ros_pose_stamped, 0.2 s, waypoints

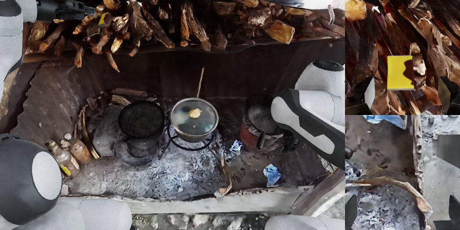R 328 -306 452, -3 -1 -100, -100 -1 3, 85. L 541 392 794, 69 -58 -43, -41 -81 43, 60. Camera -123 55 1099, 64 5 -76, 8 -100 0
right_pose: {position: {x: 0.3276, y: -0.3061, z: 0.4518}, orientation: {x: 0.710, y: -0.704, z: -0.007, w: 0.017}}
right_gripper: {position: 0.0850}
left_pose: {position: {x: 0.5409, y: 0.3920, z: 0.7939}, orientation: {x: 0.841, y: -0.087, z: 0.442, w: 0.299}}
left_gripper: {position: 0.0600}

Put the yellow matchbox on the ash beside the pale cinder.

left_pose: {position: {x: 0.5413, y: 0.3919, z: 0.7936}, orientation: {x: 0.841, y: -0.086, z: 0.443, w: 0.298}}
